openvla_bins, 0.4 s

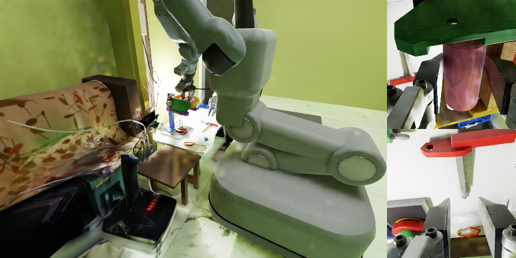R 115 -94 1229, -33 94 -6, 82 26 -52, 24. L -41 -157 1033, -9 65 75, -81 -49 32, 34. Camera 567, -1 -89 -46

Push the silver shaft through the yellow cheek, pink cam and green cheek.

132 136 135 135 116 128 60 128 128 128 128 128 128 0
